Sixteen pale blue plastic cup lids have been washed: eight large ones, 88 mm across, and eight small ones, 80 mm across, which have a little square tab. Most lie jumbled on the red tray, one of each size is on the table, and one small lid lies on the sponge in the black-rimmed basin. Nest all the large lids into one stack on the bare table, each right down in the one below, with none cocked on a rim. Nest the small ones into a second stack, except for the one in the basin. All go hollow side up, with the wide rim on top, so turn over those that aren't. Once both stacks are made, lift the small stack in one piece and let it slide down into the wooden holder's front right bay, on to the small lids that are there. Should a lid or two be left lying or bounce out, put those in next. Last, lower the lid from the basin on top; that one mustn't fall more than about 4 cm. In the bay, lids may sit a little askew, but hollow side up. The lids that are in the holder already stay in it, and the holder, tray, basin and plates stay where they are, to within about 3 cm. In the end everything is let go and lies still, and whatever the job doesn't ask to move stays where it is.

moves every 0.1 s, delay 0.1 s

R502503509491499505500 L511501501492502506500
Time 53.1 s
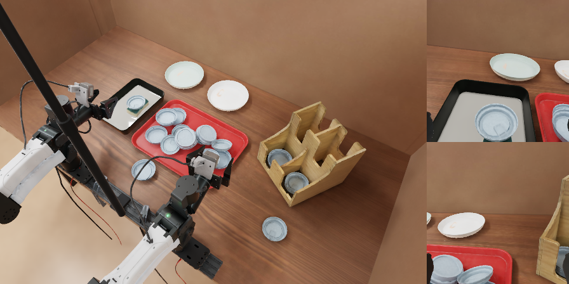C555 R504688378544499590590505456095 L400695449551511585586490450096

R504507517482499511500 L523503503485505512500
R505505529472498517500 L537498505477508519500
R507495535468498517500 L544489509475509522500
R510492539464499517500 L549488511473511525500
R512492541464498515500 L551490511473511526500
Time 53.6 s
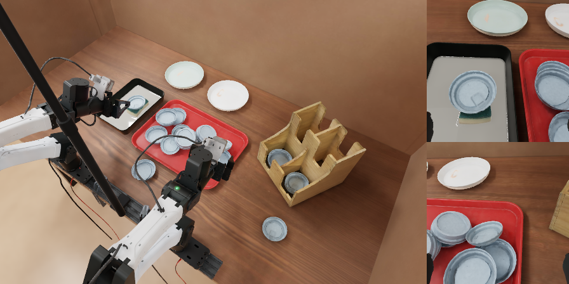C555 R504698388531554578589511457095 L415701449550559563580495441096

R513491544464497513500 L554488511474513526500
R514492546464496512500 L556488511475514526500
R514493547464494511500 L558487512477515526500
R514494549464492509500 L560490511478517527500
R513498546469491507500 L556495510481517523500
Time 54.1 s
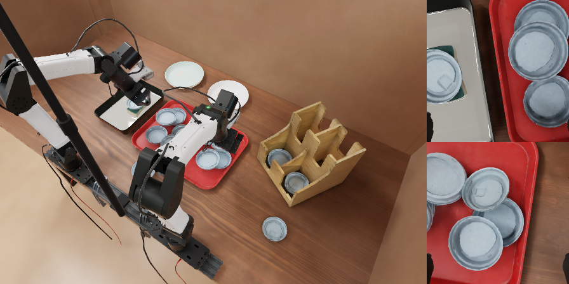C555 R507701401505597525589507455095 L434701452516597518569502428096

R512503544475490505500 L551499509484516518500
R509506532484492502500 L537503506489512510500
R507508525492494500500 L527507504494508504500
R503509514497495499500 L515510500497505501500
R502510511500496498500 L510512499498504499500
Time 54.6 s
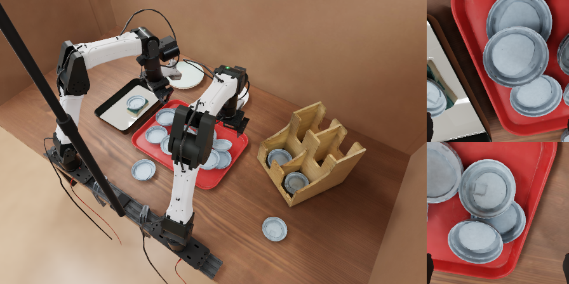C555 R510705411495600498592504460095 L446704455498600501559502419096

R501507508500496498500 L508508498499503499500
R500505507500497498500 L506507497
R499505505499497498500 L505507496
R499505505499497498500 L504507496
R499505505499497498500 L504507496
R499505505499497498500 L504507496
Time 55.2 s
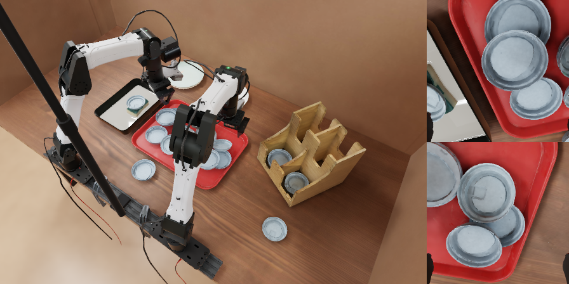C555 R510706412496600498592503461095 L447704455499600501558502419096

R499503505 L504506496
R501501503 L502505497
R502498503 L501502499
R501498502
R501498502
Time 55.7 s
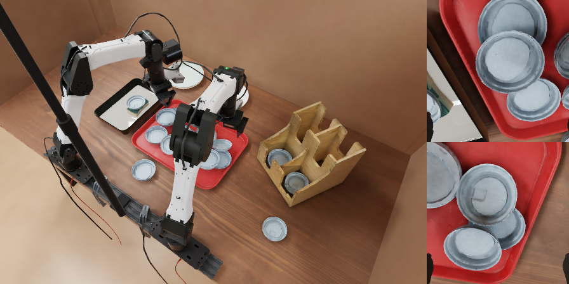C555 R510707413497600497593501463095 L448706454498600499557500418096

R501498502
R501498502
R500498502
hold
hold
hold
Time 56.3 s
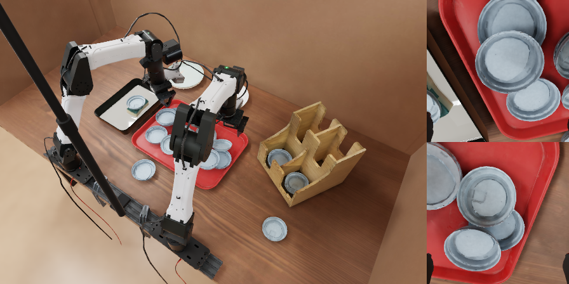C555 R510707413498600498593501463095 L448706454498600499557500418096

hold
L503513497501510499500
L505527493502521498500
L502537489501523499500
L500536488501522500500
L500529493501514499500
L499526496501508500500
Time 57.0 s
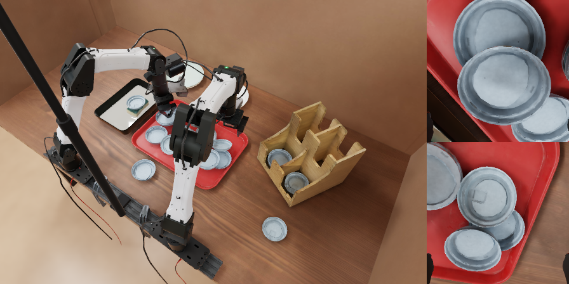C555 R510707413498600498593501463095 L450722452501600501537501407096

L498522497500504500500
L498521497
L497517497
L498513497
L498508498
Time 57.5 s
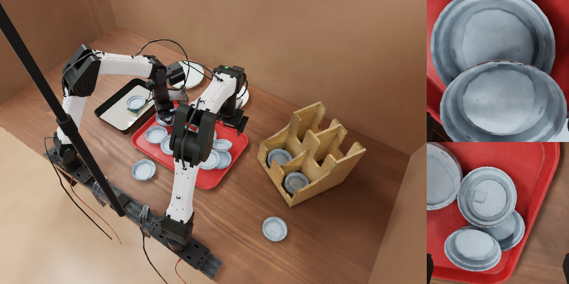C555 R510707413498600498593501463095 L450729452501600501535501406096

L499504498
L499503498
L499502498
L499502498
L499503498
L499502498
L499502499
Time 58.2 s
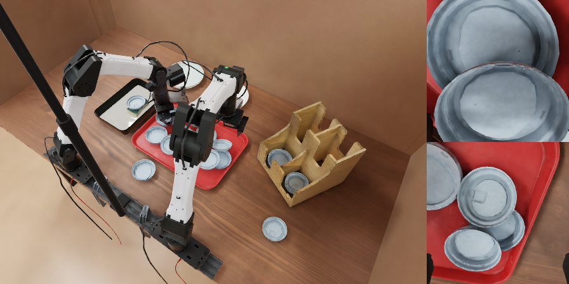C555 R510707413498600498593501463095 L450731452501600501534501406096

L500501499500500500495
L500500499500500500495
L500500499500500500494
L501500500500500500494
L506483503502500497494
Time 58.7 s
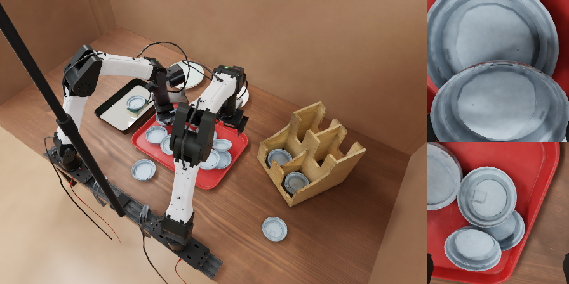C555 R510707413498600498593501463095 L450731452501600501534501406088

L511466507504500495494
L503459486503504494495
L496455466503508493495
L482459440502512494507
L474466427501514495500
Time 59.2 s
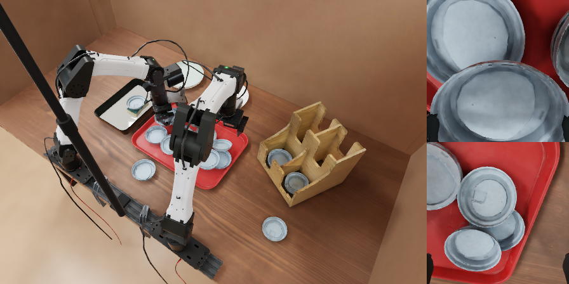C555 R510707413498600498593501463095 L449724444503600502529501404087

L469474423500514496500
L469478423500513497500
L470479426500512496500
L470479428500510496500
L474483440500507496500
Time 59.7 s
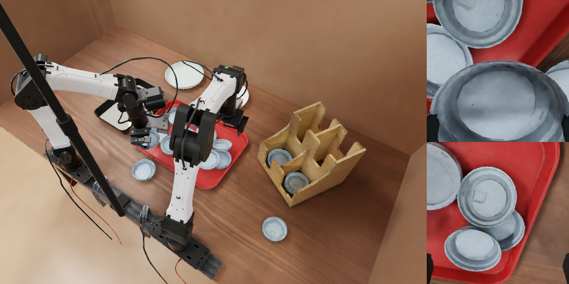C555 R510707413498600498593501463095 L435716407506600500500500400087

L479487452500504496500
L486496471
L490502484501497498500
L493507495501496499500
L498508500501496498500
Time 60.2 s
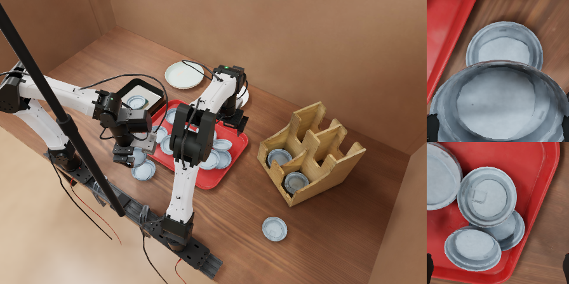C555 R510707413498600498593501463095 L429717393506600499492500400087

L501503502501496497500
L501499503501497497500
L501496503501497498500
L501495503501497498500
L501495502501497498500
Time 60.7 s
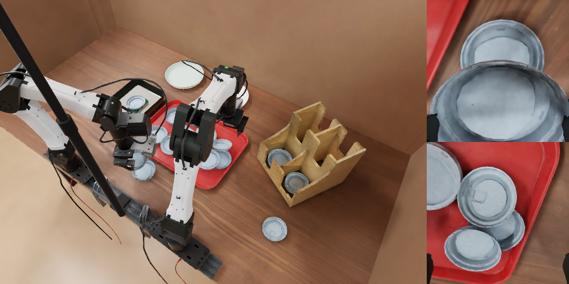C555 R510707413498600498593501463095 L429719393506600499493500400087

L501495502501497498500
L501495502501498498500
L501495502
L501496502
L500498502
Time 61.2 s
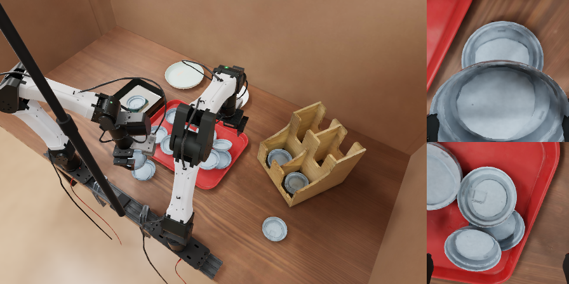C555 R510707413498600498593501463095 L429718393508600499495500400087

L500499502
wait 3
R498513504500487503500 L504507499
R497526508501474505500 L508515498501500502500
R495538511501462507500 L511524497501500504500
R490546507499456509500 L510531496501500507500
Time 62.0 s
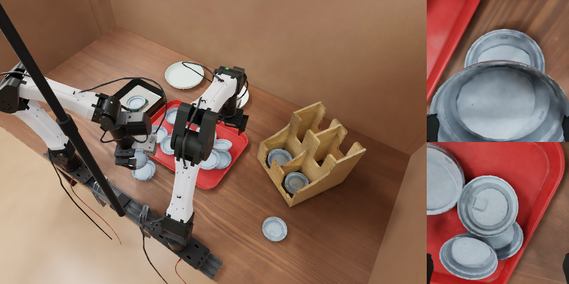C555 R511712417497600500598503480095 L431720393508600500496501400087

R489548502499463508500 L507528496501500506500
R490547499499471507500 L505523497501500505500
R491539495499482505500 L503520498500500505500
R492534493498489504500 L501521498500500505500
R492526492498494504500 L501521498500501505500
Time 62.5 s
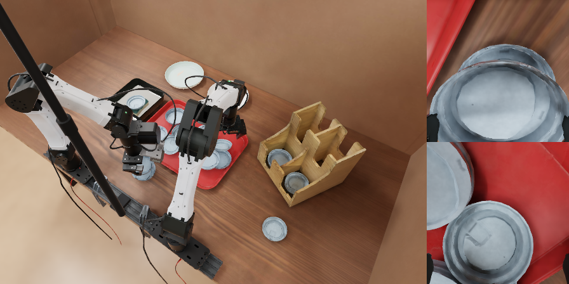C555 R510728420492600499599508513095 L433728392502600501496501400087

R493521493498497504500 L500521498500501506500
R493515493498498503500 L498516498500501505500
R494511493498498503500 L500511498500501503500
R494508493498499503495 L501507498
R494508494499499503495 L501507498
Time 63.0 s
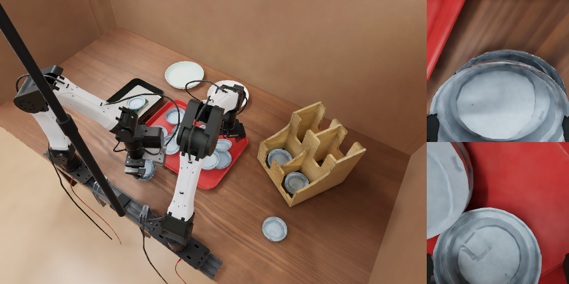C555 R510731419491600498599509514093 L433732392498600501496501400087

R494508494499499503500 L500507498
R494508494498499503500 L500507498
R496505495 L499506498500501502514
R497503497 L499504498500500501509
R498503497499499501495 L507486499500500497505
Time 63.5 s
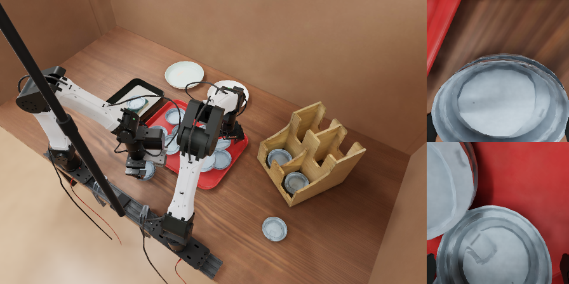C555 R508733418489599497598511515091 L433733392497600501495501400095

R499502499500500500495 L515469500500500494500
R500501500500500500494 L518459516500500493500
R500500500500500500494 L520454533500500493500
R504483510503501498494 L516459555500500495500
R507466518506501497494 L515465567501502496500
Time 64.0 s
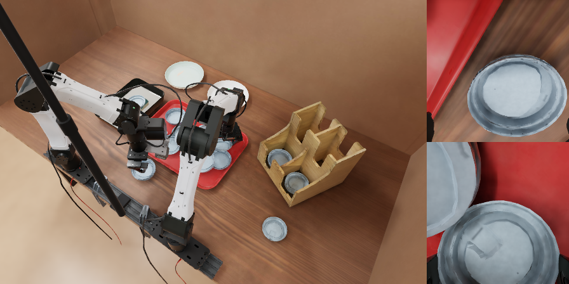C555 R508733418489599496598512515082 L436724398498600501498501400095

R515460498507512493495 L514469569501505497500
R521462474506523489495 L512473567501507499500
R527466441503536486507 L509482556500508500500
R538467427504544483500 L507488545500507500500
R543471418505549481500 L504497528499507500500
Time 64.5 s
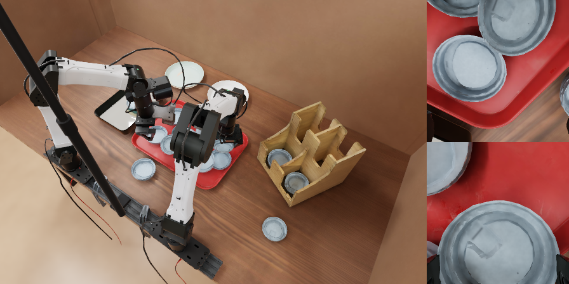C555 R511725404496600501600504491080 L441714426500600502500502400095

R541475416505550481500 L503503518499506500500
R538476416507550482500 L502508510499504500500
R538477417509550482500 L502509506
R538477418511549482500 L502506505
R538477419513548482500 L498504503
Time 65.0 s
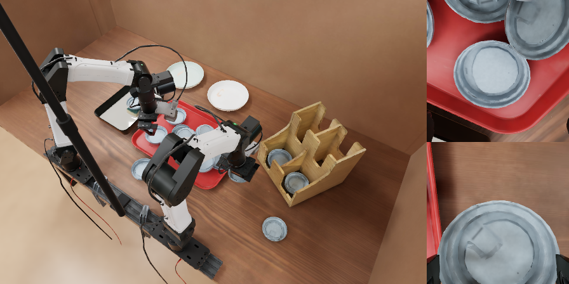C555 R524718370518598507575491434080 L442717430500600501496501400095

R536477420514546483500 L496503502
R533478421515544484500 L496503502
R527483434514536486500 L496503502
R520488447514528489500 L496503502
R511497467511518493500 L497503501
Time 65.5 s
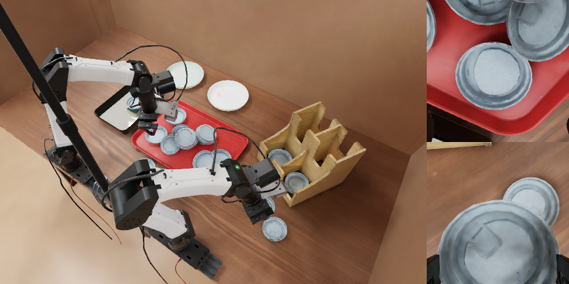C555 R537713340541591508526496404080 L442717431500600501495501400095

R506503481508511495500 L499502500
R503507492505506496500
R502508495503504497500
R501503495502504498500
R502499495501504498500
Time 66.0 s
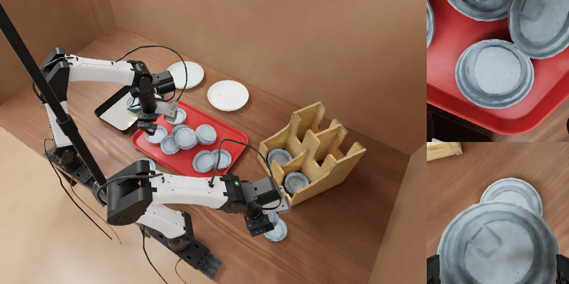C555 R538718337543590510520502402080 L442718431499600501495501400095

R503497495501504498500
R503497495501504498500
R502497495501504498500
R502497495501504498500
R502497496500503498500
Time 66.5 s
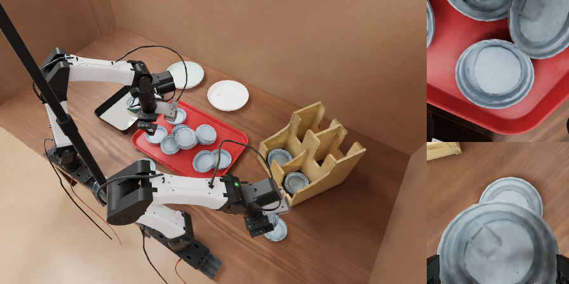C555 R538718336544589510518502402080 L442718431499600501495501400095

R502496497
R502496498
R501497498
R501498499
hold
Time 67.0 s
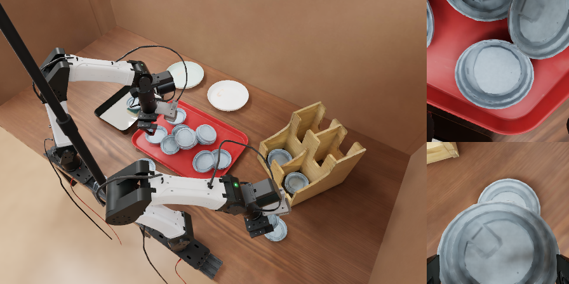C555 R538717336545589510517503401080 L442718431499600501495501400095

hold
hold
R507507498 L498514504
R515515497 L497529507
R518524496499501502500 L494536504
R516531496498501505500 L493535500
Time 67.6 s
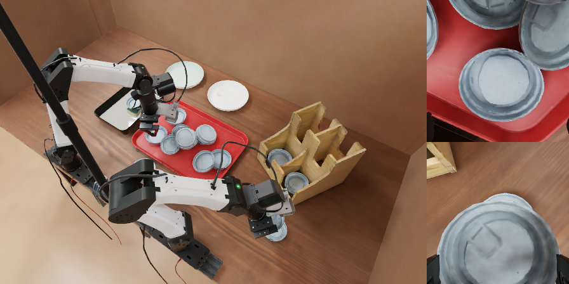C555 R544719335549587510515503401080 L442725433501600501496501400095

R513530497498500505500 L496520499
R511528496498499505500 L496509499
R506524497498499505500 L498502500
R502523498498498506500
R500521500498498506500
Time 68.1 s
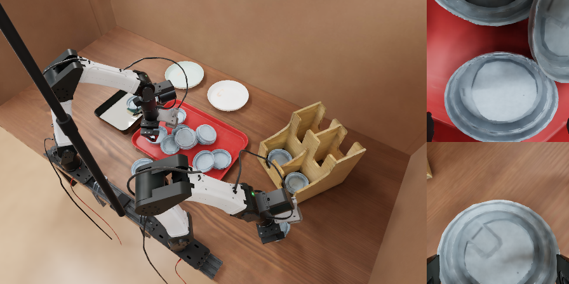C555 R548729334545589508513503401080 L441730432499600500496500400095

R499521500498498506500
R499515500499498505500
R500509500499498503500
R501505500
R501504501
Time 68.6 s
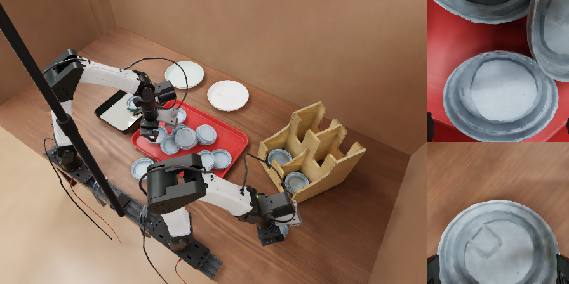C555 R548733334541591508513502401080 L441731432499600500495500400095

R500504501 L500505500
R500504501 L500510500
R501503501499498501516 L499514499
R502501501500499501516 L498515499
R509482503500499497508 L498511499
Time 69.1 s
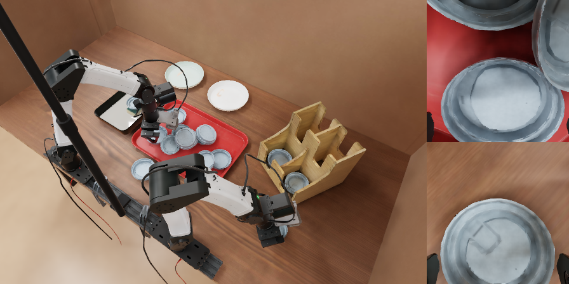C555 R548735334539592507514502401095 L441734432500600501495501400095

R516462505501500493500 L498506499
R503457525502499497500 L499503500
R488459544502498501500 L500502500
R470471564502497507500 L500502500
R462479570502500510500 L500502500
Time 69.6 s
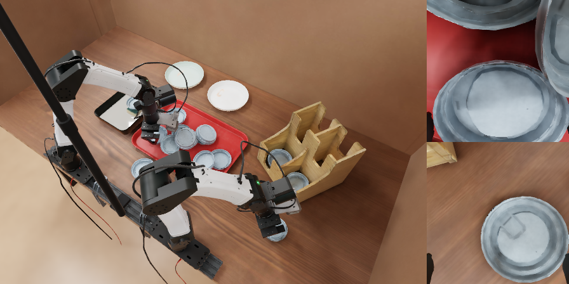C555 R542725346531595509522502402095 L441735432500600501495501400095

R460481571502503511500 L500502500500500500495
R460482571502505512500 L500501500501500500495
R459486571502505513500 L499501500501500500494
R458488571502505513500 L499500500500500500494
R457487573503505513500 L506484503502500497494
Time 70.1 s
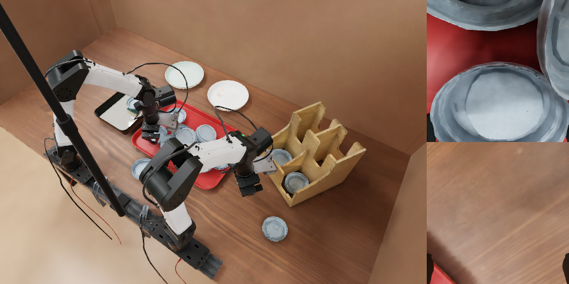C555 R525720372514599508528504404095 L441736432500600501495501400089

R456487576504504514500 L512468505503500494495
R454486577504504515500 L507457489503500493495
R452486577504503516500 L503448472503500491507
R451487576504502517500 L495449450502499490500
R451487575504502517500 L484459432500498493500
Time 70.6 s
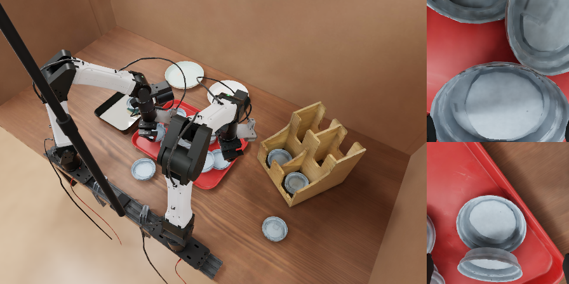C555 R508715403496599509529510405095 L441726428504600502493503400088

R456491564504502515500 L476468426498497495500
R461493554503502513500 L476470428497495495500
R471500534501502510500 L479475441497493495500
R480506522501502508500 L483481452498492496500
R486512510500502505500 L488493469498492498500
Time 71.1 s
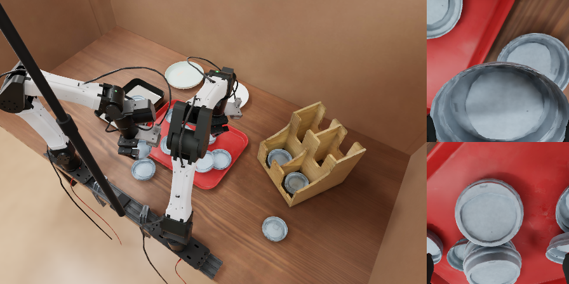C555 R495714426481597513528518406095 L432714398510600501489502401088

R490514507500501504500 L491501481499493498500
R490510505 L494507491499494499500
R489509500497500503500 L498508495500496498500
R490508498497500503500 L500503497500497497500
R490506499498500502500 L499500497
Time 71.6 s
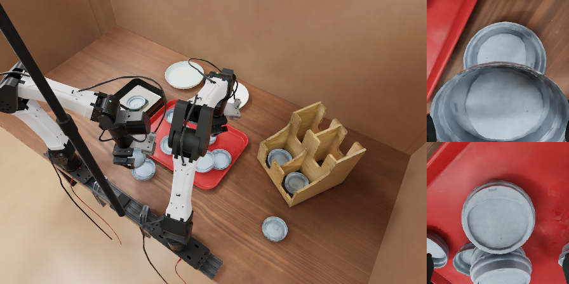C555 R495716428480597515527520406095 L429718393508600501494501400088

R490505499498500502500 L500497498
R490505498498500502500 L502495498
R491504498498500502500 L502495498
R494504498 L502495498
R498503498 L502495499
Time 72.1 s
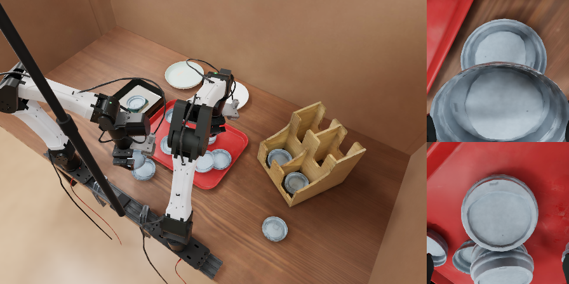C555 R493717428479597514527519406095 L428718393508600501495501400088

R499502498 L501496499
L501498500
hold
hold
hold
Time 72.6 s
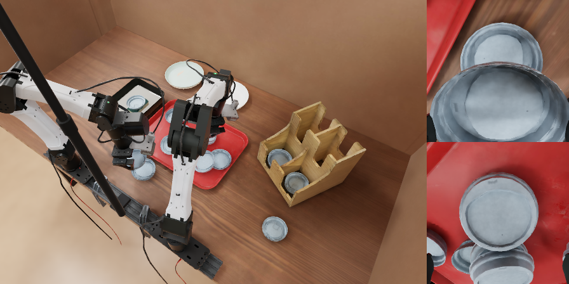C555 R493717428478597513526519405095 L429717392510600500495501400088

R497511501504489501500 L504507500
R494522504507479502500 L509515499500500502500
R494531506508477502500 L509523499500500505500
R496534506507480501500 L508529498500500507500
R498530505505487501500 L505526498500500507500
R500525504503492500500 L501522499500500507500
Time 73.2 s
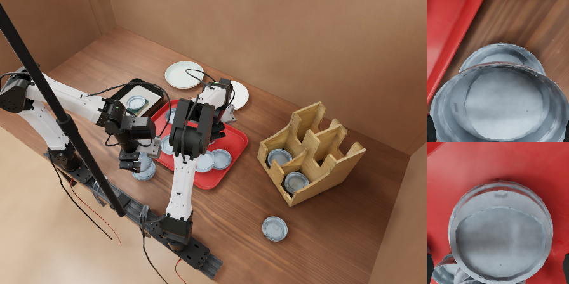C555 R491730429473595514543525414095 L434724392509600500496501400088

R501516504503495500500 L499520499500500507500
R502511504502497500500 L499519500500500506500
R501505503502497500500 L498519500500501507500
R502502504502498499500 L497520500500501507500
R502500504503498499500 L497515500500500506500
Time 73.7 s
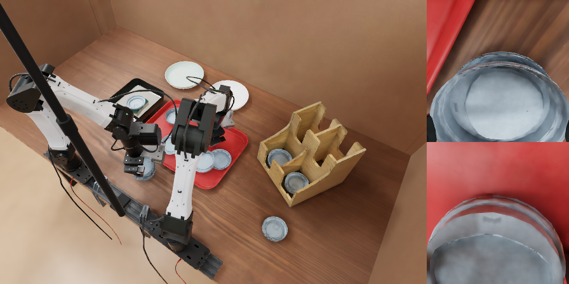C555 R491735429472595514545526415095 L434730392503600501496501400088

R502500504503498499500 L498510500500500504500
R502500504503498499500 L498506500
R502500504503498499500 L498506500
R502500504503498499500 L498506500
R502500504503498499500 L498506500
R502500504503498499495 L499505500500501502514
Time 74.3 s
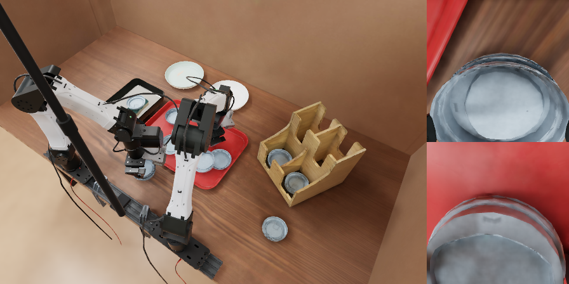C555 R491735429472595514545526415095 L434732392501600501496501400088

R502500504503498499495 L500503500500501501508
R501500504503498499494 L508484500500501496505
R501500503502498499494 L516466501499501492500
R501500503502498500494 L528455511494507480500
R501500503502498500495 L537451522489513469500
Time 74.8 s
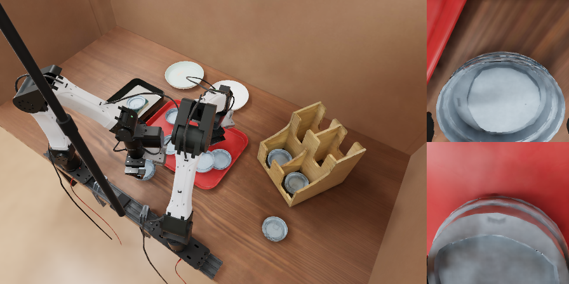C555 R491736430472595514546526415088 L436728392504600499495500400095

R504485509505499499495 L537458530488520462500
R508469516508500498507 L531468529489527461500
R510453513508502502500 L523477523493532462500
R512438509508505505500 L523477519496534461500
R513432504509514515500 L523474515502535458500
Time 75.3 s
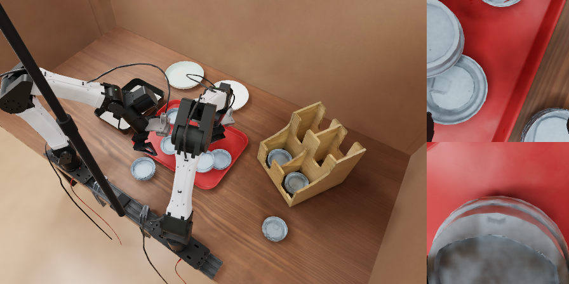C555 R490731430469594514545527415088 L452716410554583484474498403095

R516428501510522524500 L524473514507535456500
R515428499510528532500 L523476512512533457500
R510430498509530536500 L523479512515532459500
R505430497509529539500 L521480511519529460500
R502430495509528542500 L521480512522527461500
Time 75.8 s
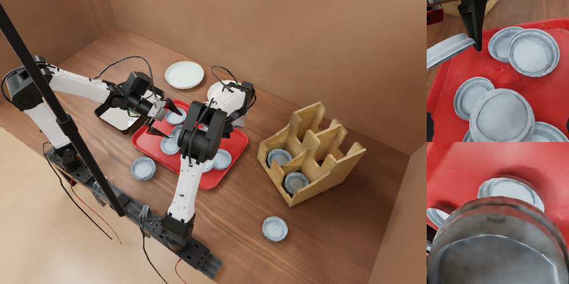C555 R496715427447580529508539408088 L465706422584547474455536418095

R501430493508527543500 L519482512525524463500
R502431493508526544500 L519483514527522464500
R501436495508521539500 L521479518531519465500
R501442496508517533500 L523477521533517466500
R501454498507510521500 L523477522536515467500
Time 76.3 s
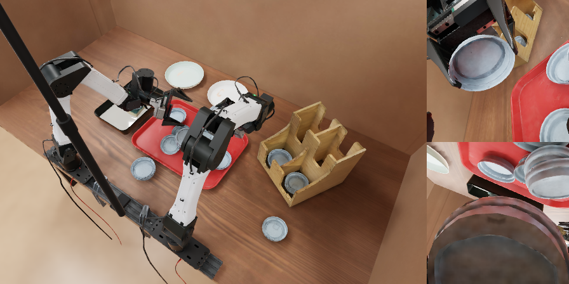C555 R497697424428543555456534417088 L478698432592509462474586457095

R501464498505506513500 L522480523537513467500
R502472498504503506500 L520482520536510470500
R502476498503503503500 L519486518532508473500
R504478498504503501500 L516489509524505480500
R504478497503503501500 L514493502517503486500
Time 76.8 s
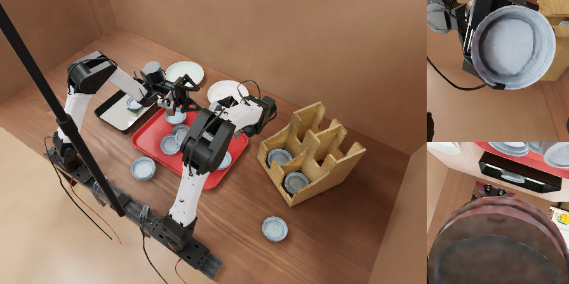C555 R497693424426534558449530419088 L488691440587491451511599501095

R503482498503502500500 L511495495510502492500
R502489499 L511495491507501495500
R501496500 L508496491504501497500
R501498501 L506496496503500498500
L504496502502499498500
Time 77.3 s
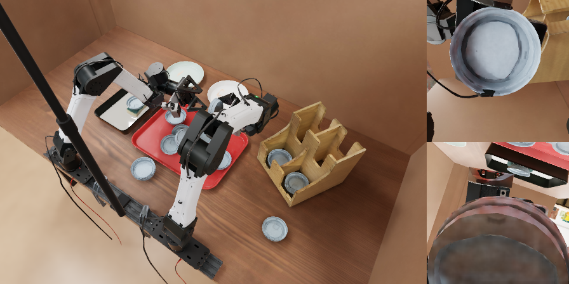C555 R497689424427532561448532421088 L491691437585490448517598508095

L503496504
L503496504
L503496504
L503497503
L502499503
L501500502
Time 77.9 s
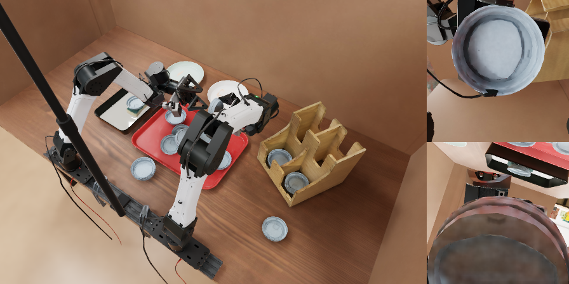C555 R497688424428532561448532421088 L491689438585489448519598510095

hold
L501502501
hold
hold
hold
hold
